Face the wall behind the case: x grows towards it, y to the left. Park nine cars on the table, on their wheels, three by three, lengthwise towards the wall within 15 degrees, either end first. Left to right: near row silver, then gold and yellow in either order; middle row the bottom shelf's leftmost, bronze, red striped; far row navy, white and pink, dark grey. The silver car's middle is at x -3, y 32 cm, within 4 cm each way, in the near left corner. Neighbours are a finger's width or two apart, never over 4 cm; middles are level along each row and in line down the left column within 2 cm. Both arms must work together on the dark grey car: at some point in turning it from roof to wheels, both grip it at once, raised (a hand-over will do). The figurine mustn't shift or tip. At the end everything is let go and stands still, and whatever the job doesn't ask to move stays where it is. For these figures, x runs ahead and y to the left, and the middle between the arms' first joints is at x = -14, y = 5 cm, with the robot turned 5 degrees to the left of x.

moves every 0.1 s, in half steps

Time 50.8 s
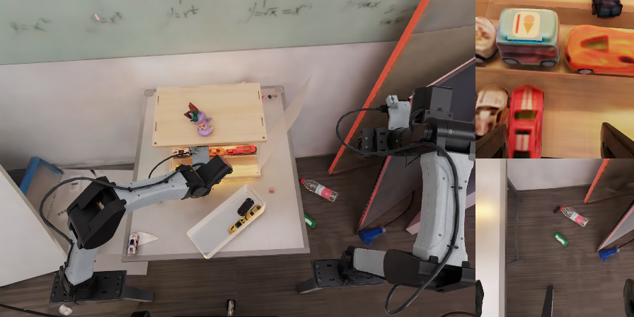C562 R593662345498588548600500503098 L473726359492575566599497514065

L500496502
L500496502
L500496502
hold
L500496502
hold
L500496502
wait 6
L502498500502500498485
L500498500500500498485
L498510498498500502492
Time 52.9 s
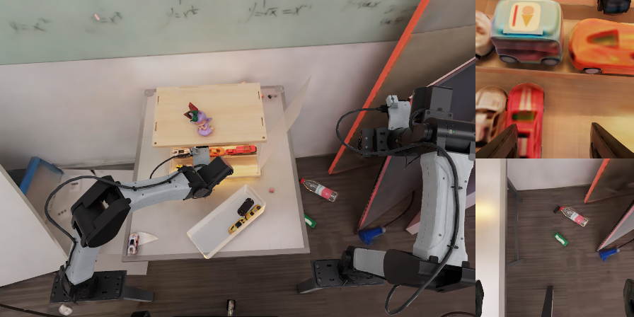C562 R593662345498588548600500503098 L472729360490574567599499515051

L489556487489502511500
L492556483485502510500
L492556479483504508500
L493556477483504508500
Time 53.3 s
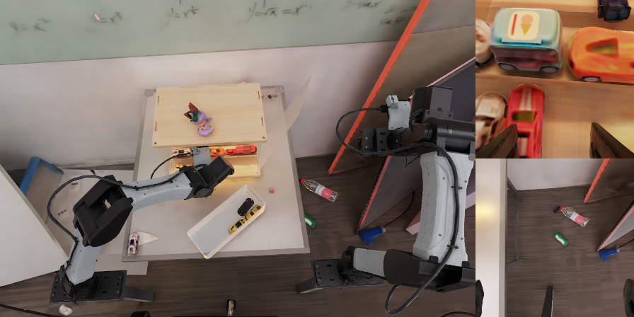C562 R593662345498588548600500503098 L472729361489572569599500516051

L491556477481504508462
L491556477481504508462
L491554475483504508480
L493552475481504506500
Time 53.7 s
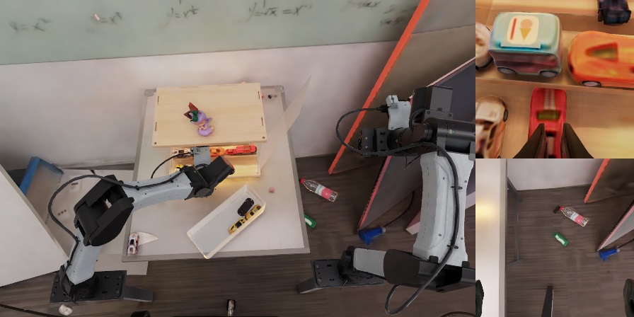C562 R593662345498588548600500503098 L472729362488571569599500517013

L491552473481504506500
L491552473481504508500
L493540475483504504500
L495528475486504502500
L497512477488506499500
L498496480490506497500
L500484480491506493500
L502472482493504491500
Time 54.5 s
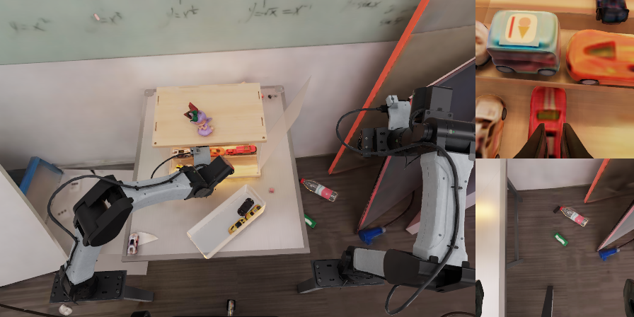C562 R593662345498588548600500503098 L473729362490572569599498516013

L502472484495504493500
L499474488496504496500
L499474490
L499474492
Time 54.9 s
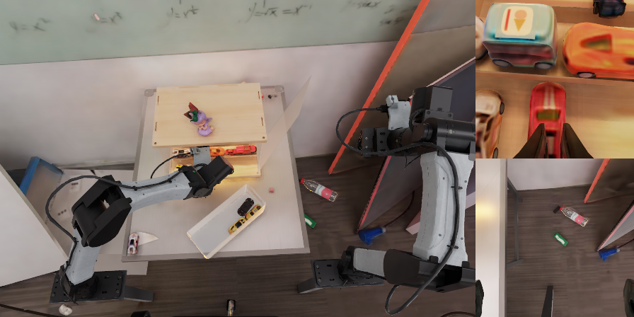C562 R593662345498588548600500503098 L473729361492574567599498515013

L497474492
L497474492
L499476494
L502476500
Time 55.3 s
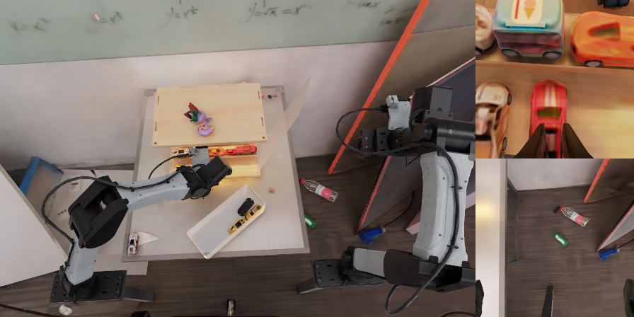C562 R593662345498588548600500503098 L472729359492576565599498514013

L505478505504498496500
L503482506504498496500
L503488506
L505490507
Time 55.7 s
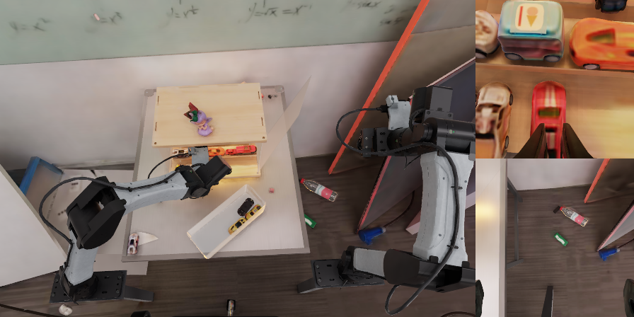C562 R593662345498588548600500503098 L472727359493575565599498514013

L505490507
L503490506
L503490506
L504492504
L504494504
L502496504
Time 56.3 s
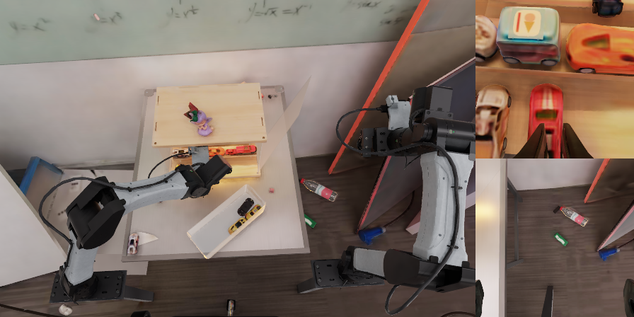C562 R593662345498588548600500503098 L473727359493575566599497514013

hold
hold
hold
L500500500502500500540
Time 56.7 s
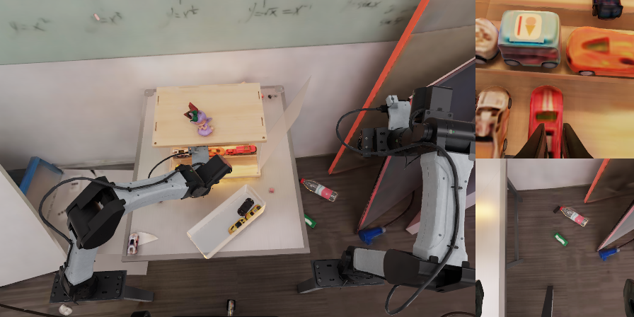C562 R593662345498588548600500503098 L473726359493575566599497514013

L500500500502500500540
L500512498500500502522
L498522496498500504500
L495536493493502507500
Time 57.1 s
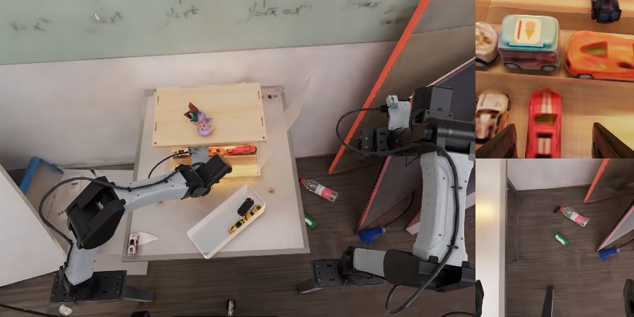C562 R593662345498588548600500503098 L473726360493574567599496515053

L493548493493502509500
L493556491491502511500
L491564491490502513500
L489564489488502513500
L489558489490502513500
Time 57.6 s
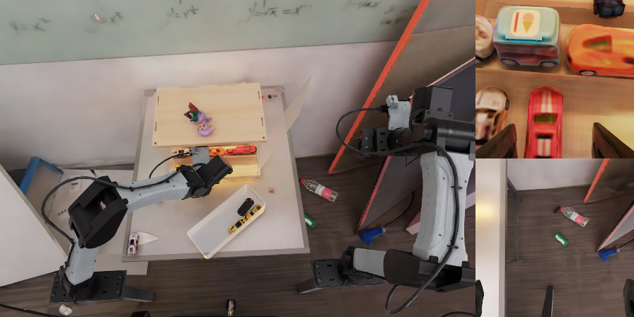C562 R593662345498588548600500503098 L473728360492574566599497515053

L491550491491502511500
L491546491491502511500
L491546491491502511500
L491546491491502511500
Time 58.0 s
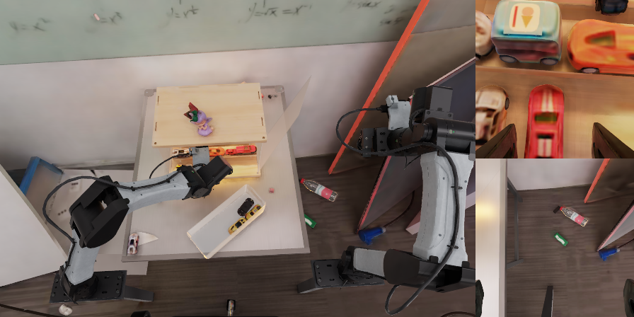C562 R593662345498588548600500503098 L472730360491575566599499515053

L493540491493502509500
L495526493495502505500
L496510496
L498504496
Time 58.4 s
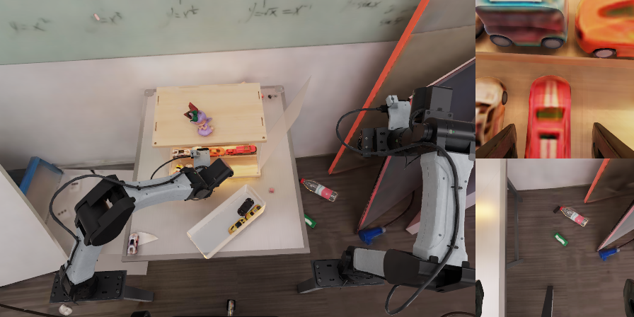C562 R593662345498588548600500503098 L472733359489576564599502515053

L498504496
L498504496
L498502496
hold
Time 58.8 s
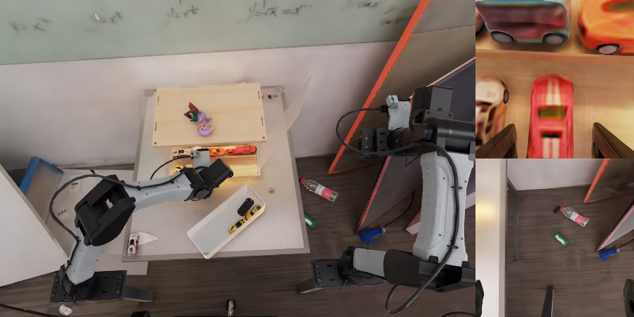C562 R593662345498588548600500503098 L471734359489576564599503514053

hold
hold
L502498500500500500466
L502498500500500500466
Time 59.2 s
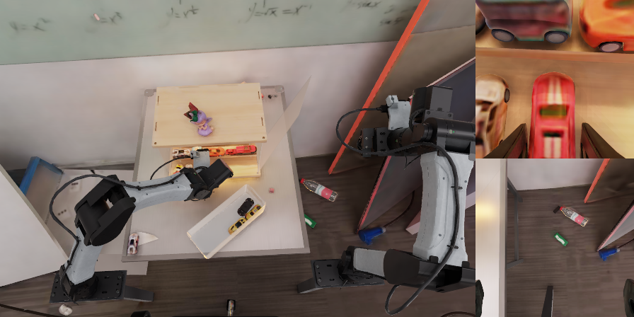C562 R593662345498588548600500503098 L471734359489576564599503514038

L502498500500500500482
L500498502500500500493
L500498500500500500493
L502498500500500500493
L504490496500500498490
L507482495
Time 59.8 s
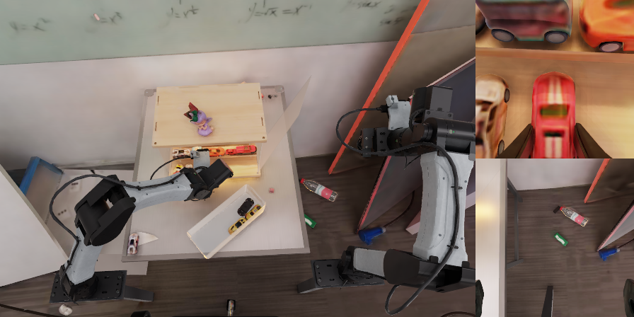C562 R593662345498588548600500503098 L471734359489576564599503514028

L508476481
L510470467498500496490
L501458444499502494490
L488446430499502492490
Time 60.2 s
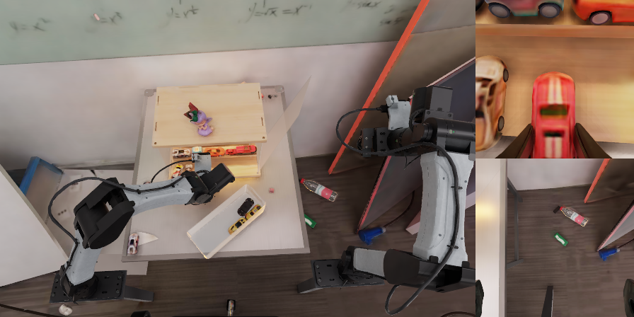C562 R593662345498588548600500503098 L472734355489577563599504513028

L458442411499504490490
L439442400499504488490
L418458392500506486490
L414468393500510482490
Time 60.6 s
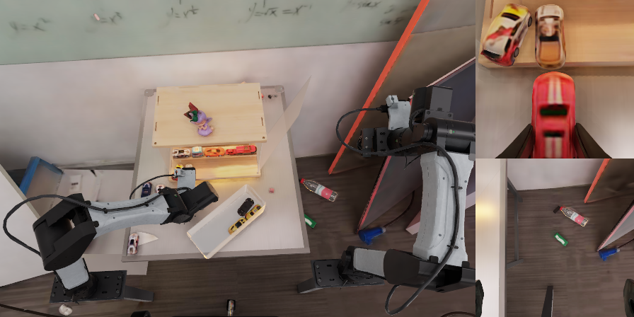C562 R593662345498588548600500503098 L462728338492579561600504508028

L419484400502510482490
L428492407504508482490
L458510429508502485490
L476528447511496491490
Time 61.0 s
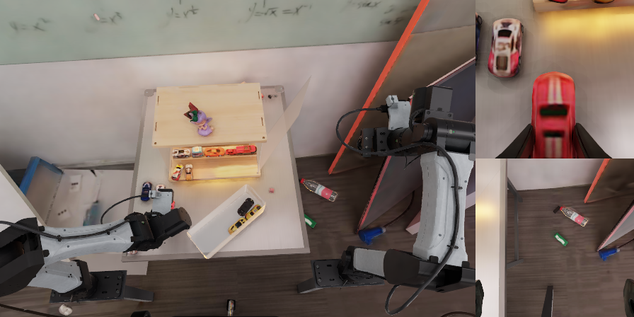C562 R593662345498588548600500503098 L446729319499580560600500501028

L495536475511494493490
L499536494513492493490
L499530508511490493490
L501524510511492493490
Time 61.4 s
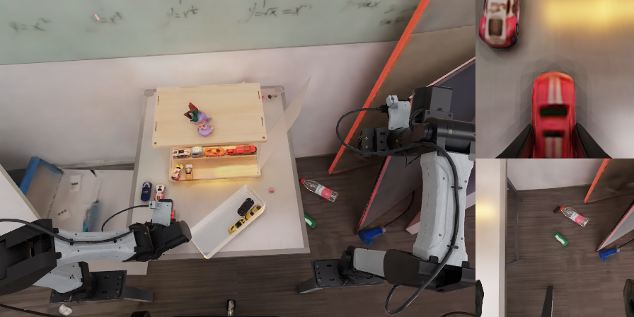C562 R593662345498588548600500503098 L446736316499579561600500501028

L503510512509492493490
L503500512509494495490
L501496510508494497490
L497496508506494499490
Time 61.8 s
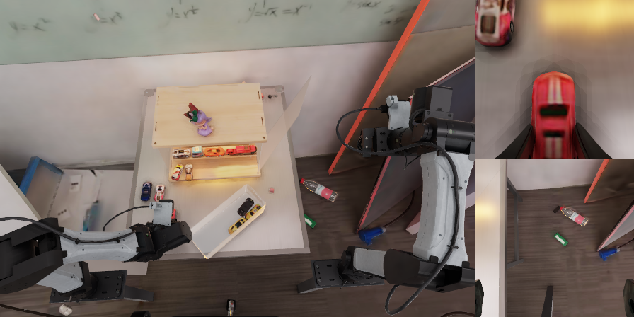C562 R593662345498588548600500503098 L446737316501578562600498502028

L495496507506494499490
L495496507506496499490
L497496508506496499490
L498498504
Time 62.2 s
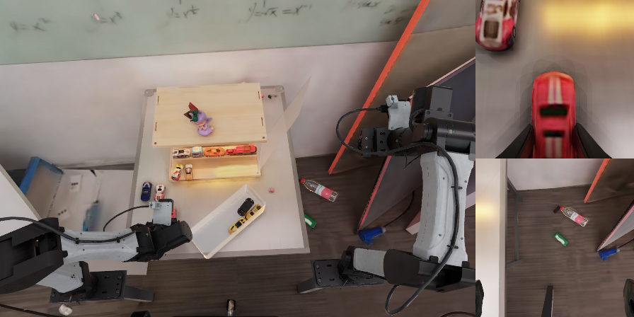C562 R593662345498588548600500503098 L446736317500577564600497503028

L496500502
L496502500
hold
hold
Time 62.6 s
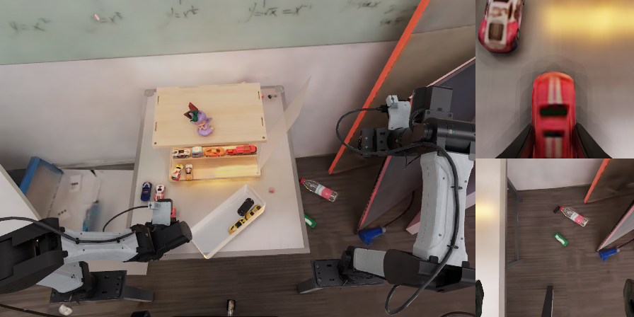C562 R593662345498588548600500503098 L446736317500576565600497504027

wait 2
L500504500
L500506500
L500506500498500502514
L500502498498502500514
L502498498500502500511
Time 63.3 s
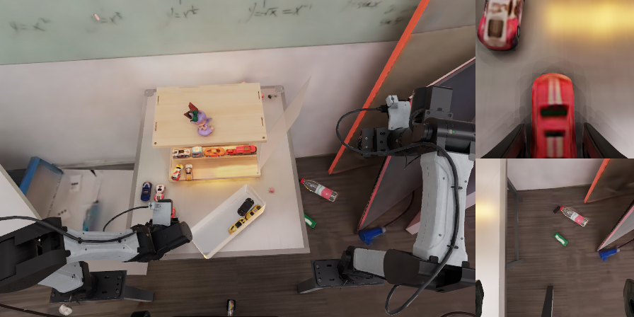C562 R593662345498588548600500503098 L446737317499576565600498504040

L502498498
L506488501500502496500
L508480503501500492500
L512468503503500488500
L518456504506502483500
L518452504506502481500
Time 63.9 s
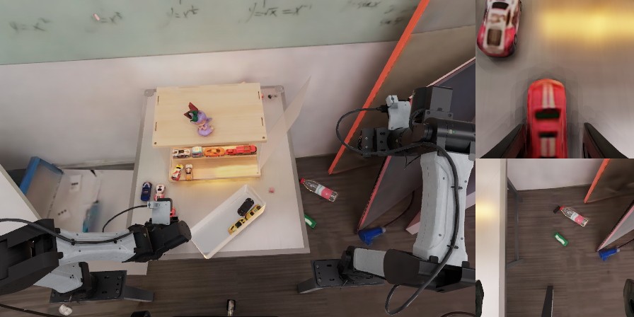C562 R593662345498588548600500503098 L447734318503575566600492504040

L516452504506502481500
L515450508504502482500
L517448512504502482500
L525448543501502488500
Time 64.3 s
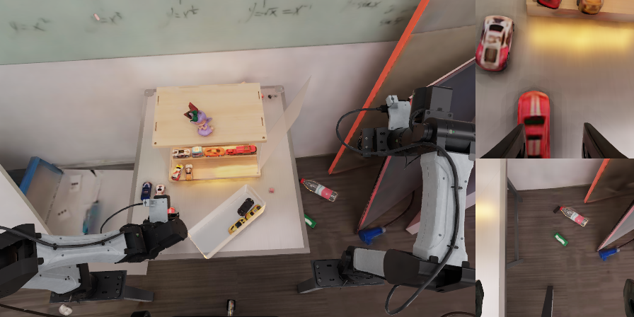C562 R593662345498588548600500503098 L449727319509572569599484504040

L532450572498500496500
L550462610499500506511
L560482628498504516511
L554508627495506522506
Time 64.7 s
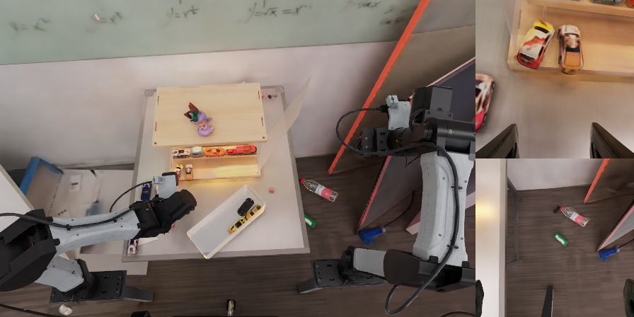C562 R593662345498588548600500503098 L454722334505571570598485509051

L544514620495508522500
L533512598496508514500
L525510581495510509500
L515508560496508504500
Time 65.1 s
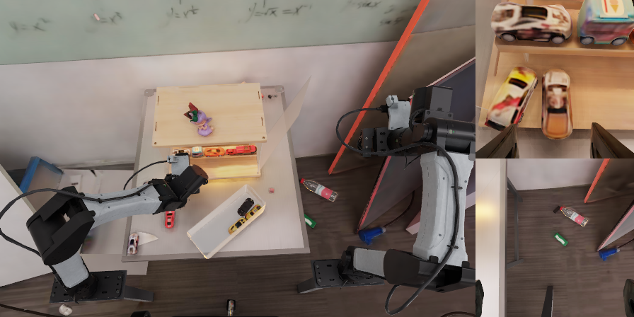C562 R593662345498588548600500503098 L459725353497572569599495509051

L514506550496508500500
L515502530496508498500
L516496518496508496500
L519492512499506494500
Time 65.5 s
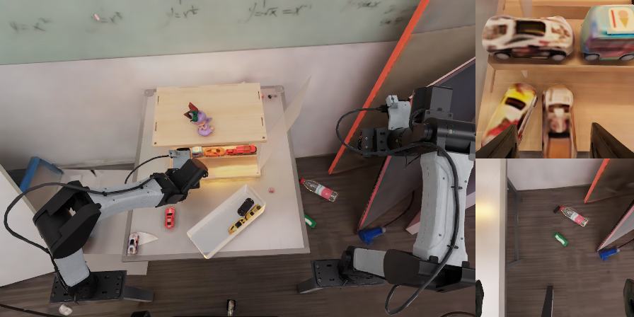C562 R593662345498588548600500503098 L458727357496573568600497508051

L519492510499506494500
L517492510501504494500
L515494510499504494500
L513494510501504494500
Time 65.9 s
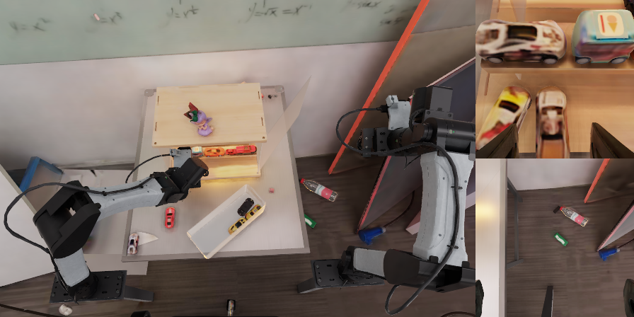C562 R593662345498588548600500503098 L459726357498573568600496507051

L509498507
L506500503
hold
hold
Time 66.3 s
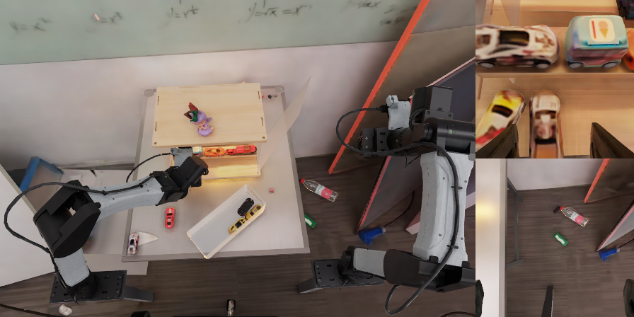C562 R593662345498588548600500503098 L461726358500573568600494506051

hold
hold
hold
L498502500500498502495
L498502500500498502495
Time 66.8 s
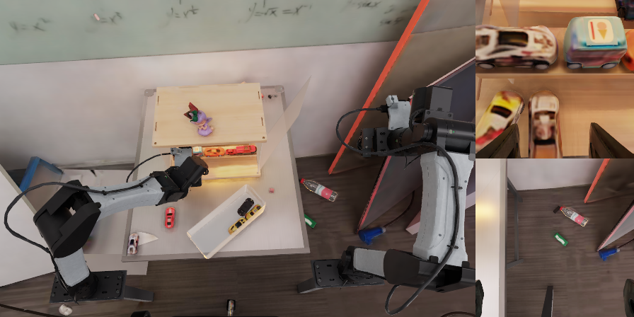C562 R593662345498588548600500503098 L461726358500573568600494506048

L496512498498498504500
L494520497495498505500
L493530495493498507500
L493536495493500509500
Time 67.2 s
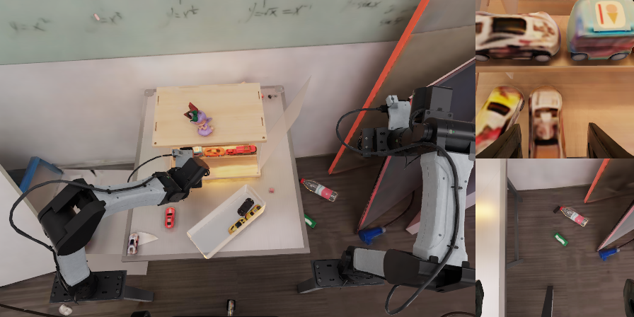C562 R593662345498588548600500503098 L460729358499575567600497506047

L491534493493500509500
L493528495495498507500
L494516497495498505500
L496508498
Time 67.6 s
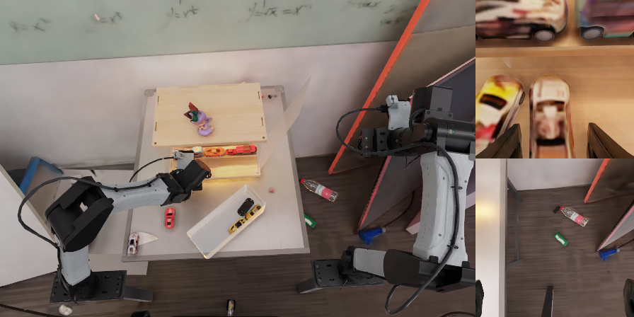C562 R593662345498588548600500503098 L460734357496576565600500506047

L496500500
L496498498
L494500497
L494500497
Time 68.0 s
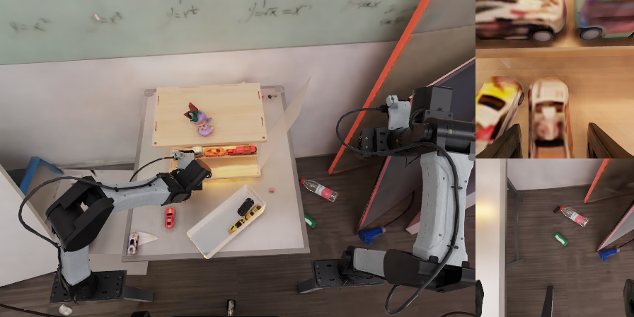C562 R593662345498588548600500503098 L460734357496576564600500506047

L494500497
L496500498
hold
hold
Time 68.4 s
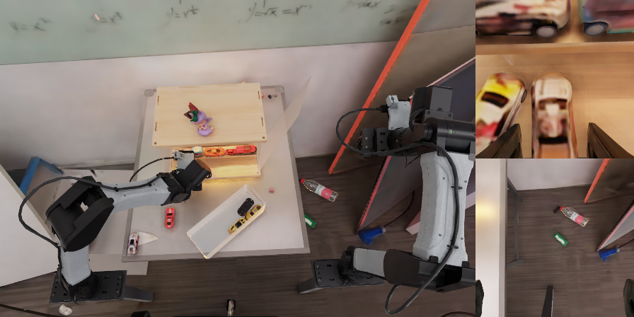C562 R593662345498588548600500503098 L459734357495577564600501506047

L500498502502500498472
L500498502502500498472
L500498500502500498485
L500498500502500498493
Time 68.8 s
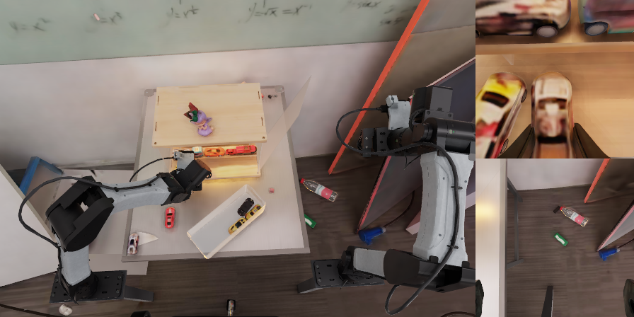C562 R593662345498588548600500503098 L459734357495577564600501506026

L500498500502500498493
L500498500502500500493
hold
hold
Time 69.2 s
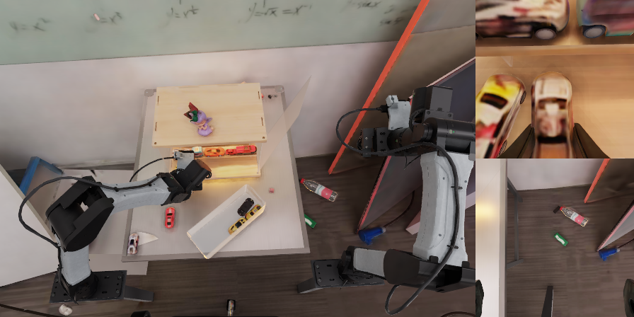C562 R593662345498588548600500503098 L459734357496577564600501506026

hold
hold
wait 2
L502490496
L507482491500500498490
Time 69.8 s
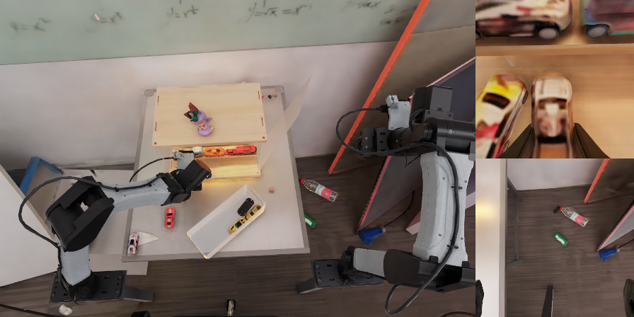C562 R593662345498588548600500503098 L459734357495576564600501506026

L507476475
L507470459500500500490
L492462429
L476458411
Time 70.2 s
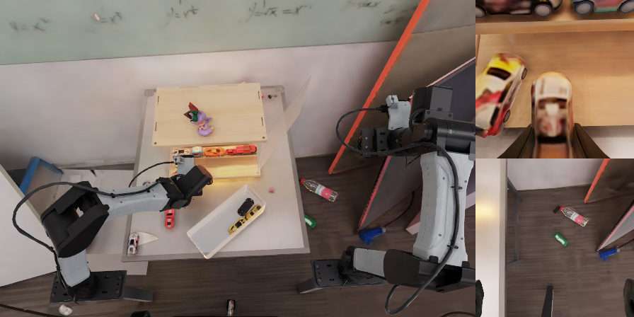C562 R593662345498588548600500503098 L460732352496576564600501506026

L438466390498502500490
L413474383496502498490
L395488379496504500490
L395494381496506500490
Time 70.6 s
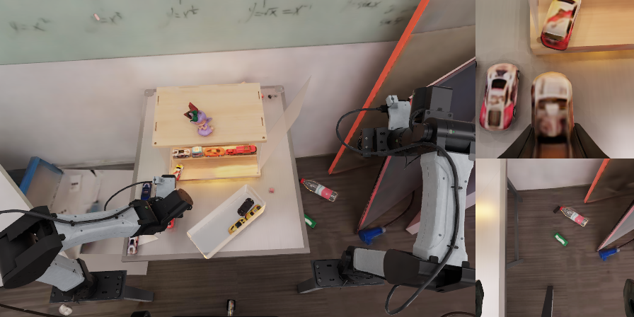C562 R593662345498588548600500503098 L445728331498577564600501502026

L415506401498506500490
L429516417
L457532451
L475542473
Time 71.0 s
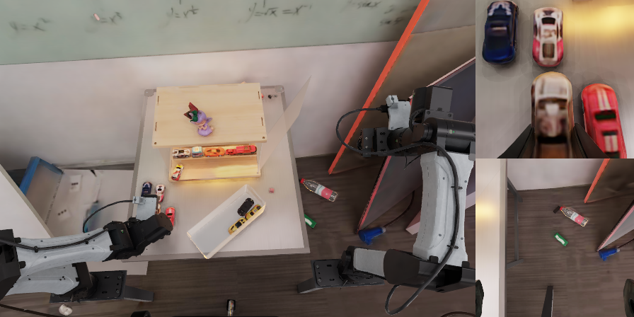C562 R593662345498588548600500503098 L435730318500578563600501499026

L489540493
L500534500
L506520503
L508508503
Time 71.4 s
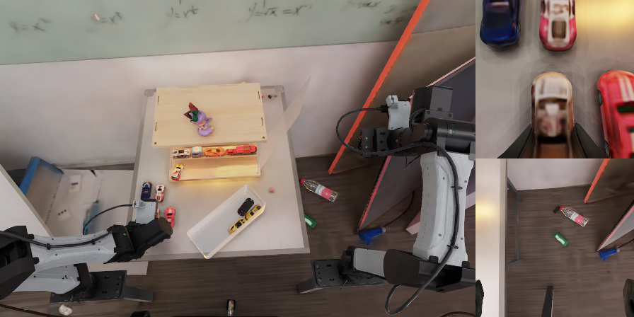C562 R593662345498588548600500503098 L433736317499578563600501500026

L506502503
hold
hold
L498504498
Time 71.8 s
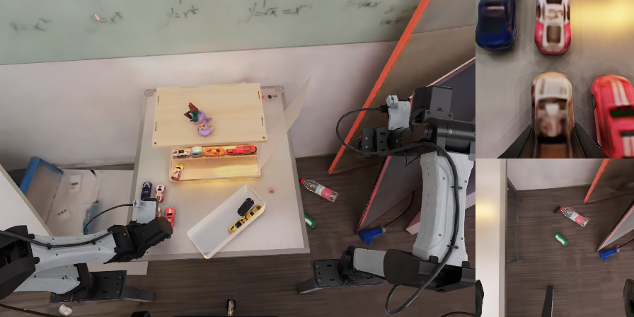C562 R593662345498588548600500503098 L434736317500577563600500500026

L498504498
L498504498
hold
hold
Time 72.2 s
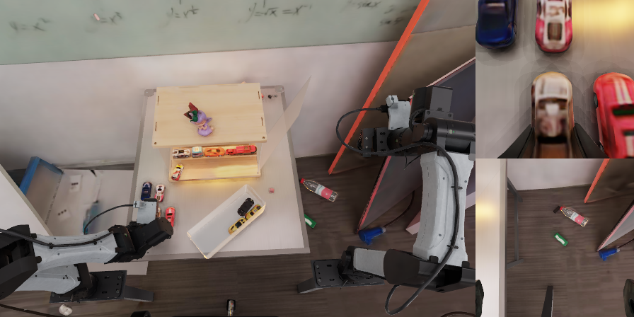C562 R593662345498588548600500503098 L434736317500578563600500500026

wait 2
L500502500
L500506500
L500504500502500500516
L500502500502500498516
L502498500502500498511
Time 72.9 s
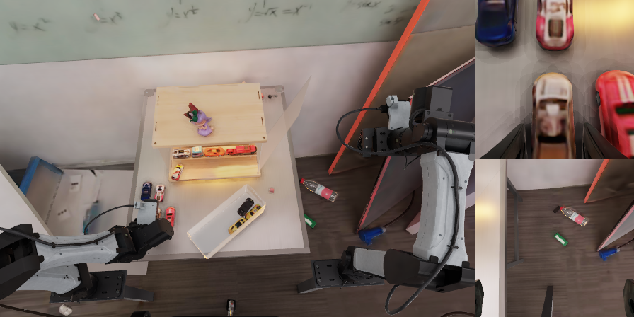C562 R593662345498588548600500503098 L434737317499577563600501500040

hold
L506490503503500494500
L508482503503500490500
L513468506506502485500
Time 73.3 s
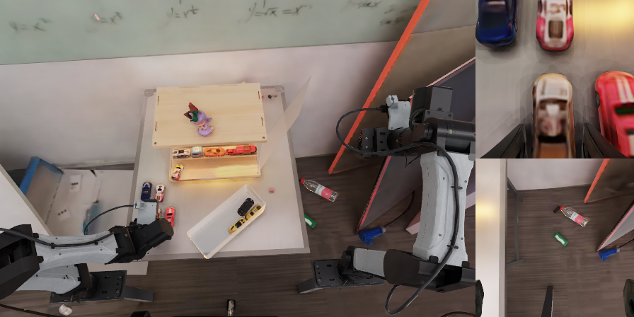C562 R593662345498588548600500503098 L434737317499577564600501500040

L517456508509502479500
L523440513513502473500
L526430515514502469500
L543434549522506480500
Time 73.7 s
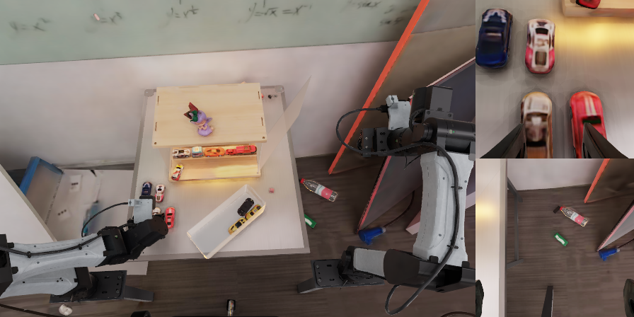C562 R593662345498588548600500503098 L437728319510571569599487499040

L559442585529510493500
L572460621534512506510
L586462643539516511510
L584466641541518509505
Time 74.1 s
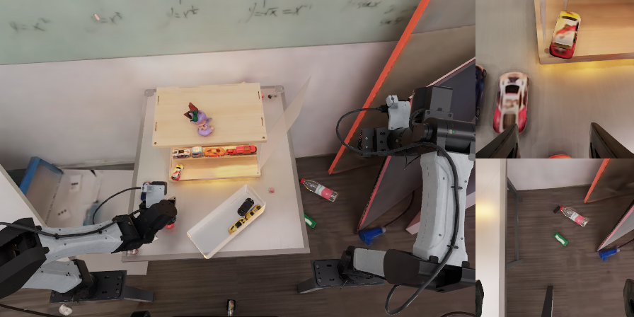C562 R593662345498588548600500503098 L444727332508565575600492496050

L579466634541520509500
L565468612538518504500
L555468597532516500500
L545470578525512497500
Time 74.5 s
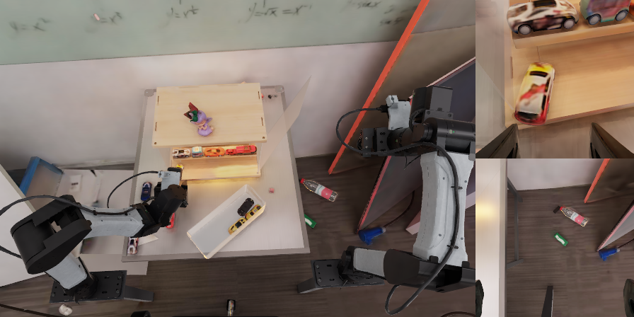C562 R593662345498588548600500503098 L452728349510554583599501488050

L537472567519512494500
L531474548515510492500
L525476529511510493500
L522480519507508493500
